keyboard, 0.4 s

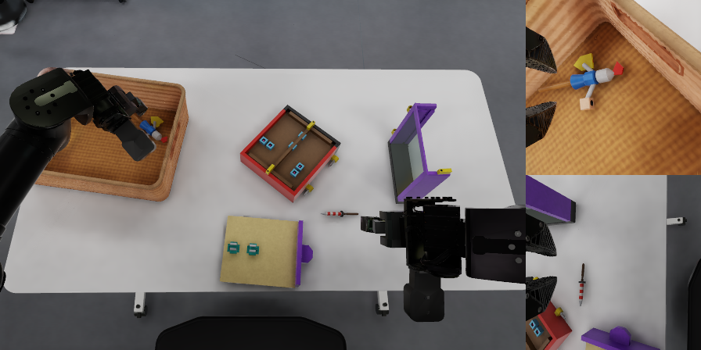R 240 715 203, 0 94 34, -100 0 -2, 25. L -301 797 478, -6 92 38, -77 21 -61, 35. Camera 872, 2 92 39, 100 -2 0

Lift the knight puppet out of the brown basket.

L> d1 w3 q8 l1
